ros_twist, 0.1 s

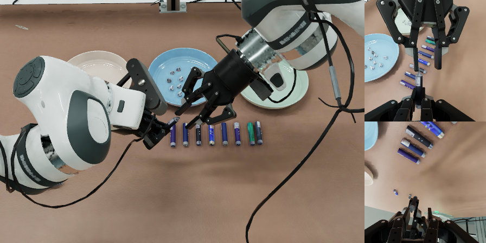R 471 -22 147, -36 70 -62, -83 -54 -14, 36. L 463 28 117, 26 -55 -80, -90 -43 0, 12. Camera -8 -2 854, 55 -1 -83, -1 -100 1

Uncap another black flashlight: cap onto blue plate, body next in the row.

right_twist: {linear: {x: 0.000, y: 0.000, z: -0.003}, angular: {x: 0.00, y: 0.00, z: 0.00}}
right_gripper: {position: 0.036}
left_twist: {linear: {x: 0.000, y: 0.000, z: 0.000}, angular: {x: 0.00, y: 0.00, z: 0.00}}
left_gripper: {position: 0.000}
